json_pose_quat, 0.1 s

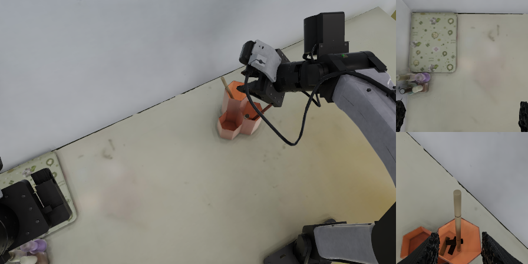R 377 -262 177, 63 44 -64, 68 -71 18, 37. L 277 184 307, 49 2 -87, 1 -100 -1, 94. Camera 104 -2 700, 37 -19 -91, -46 -89 0
{"right": {"position": [0.377, -0.262, 0.177], "rotation": [0.079, -0.824, -0.374, -0.418], "gripper": 0.037}, "left": {"position": [0.277, 0.184, 0.307], "rotation": [0.009, -0.967, -0.004, -0.254], "gripper": 0.094}}

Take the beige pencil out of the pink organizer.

{"right": {"position": [0.376, -0.258, 0.180], "rotation": [0.096, -0.813, -0.381, -0.429]}}
